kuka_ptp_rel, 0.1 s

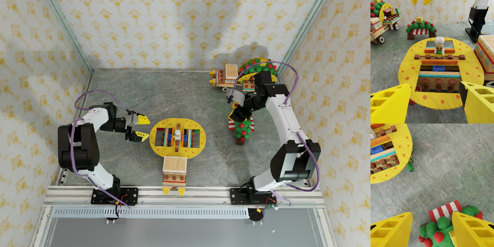R joints 1 88 81 -67 -29 -60, 320 -214 204, 23 49 -84, 91 -41 1, 48. L joints 8 96 56 -63 74 103, 259 166 155, 2 -96 -27, -100 -2 1, 60. Camera -165 3 954, 49 -1 -87, 0 -100 1

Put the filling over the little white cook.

R: PTP_REL {A1 -2.26, A2 2.08, A3 1.75, A4 -1.99, A5 -0.70, A6 -4.15}
R: GRIP(47.7)
